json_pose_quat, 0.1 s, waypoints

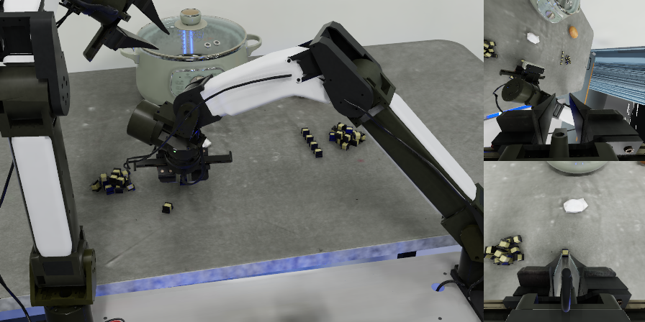R 341 104 19, 59 -4 -81, -8 -100 -1, 12. L 293 136 312, 21 -71 -67, 19 -64 74, 26. Camera -756 208 748, 83 -16 -53, -19 -98 0
{"right": {"position": [0.341, 0.104, 0.019], "rotation": [0.009, 0.950, -0.039, 0.309], "gripper": 0.012}, "left": {"position": [0.293, 0.136, 0.312], "rotation": [0.403, 0.903, 0.134, 0.058], "gripper": 0.026}}

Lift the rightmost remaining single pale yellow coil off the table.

{"right": {"rotation": [0.007, 0.951, -0.040, 0.305], "gripper": 0.000}, "left": {"position": [0.293, 0.137, 0.312], "rotation": [0.403, 0.903, 0.133, 0.057]}}
